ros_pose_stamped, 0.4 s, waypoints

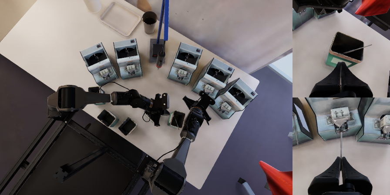R 424 -308 127, 53 -8 -85, -15 -99 0, 2. L 290 -197 139, 19 -73 -66, -84 -47 27, 0. Camera 171 -138 989, 15 9 -98, 55 -84 1
right_pose: {position: {x: 0.4244, y: -0.3080, z: 0.1266}, orientation: {x: 0.958, y: -0.073, z: 0.278, w: 0.021}}
right_gripper: {position: 0.0019}
left_pose: {position: {x: 0.2900, y: -0.1966, z: 0.1390}, orientation: {x: 0.812, y: -0.414, z: 0.273, w: 0.308}}
left_gripper: {position: 0.0000}

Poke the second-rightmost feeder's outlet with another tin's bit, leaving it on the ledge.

right_pose: {position: {x: 0.4298, y: -0.3105, z: 0.1331}, orientation: {x: 0.954, y: -0.074, z: 0.289, w: 0.024}}
right_gripper: {position: 0.0000}
left_pose: {position: {x: 0.2969, y: -0.2021, z: 0.1637}, orientation: {x: 0.803, y: -0.407, z: 0.302, w: 0.313}}
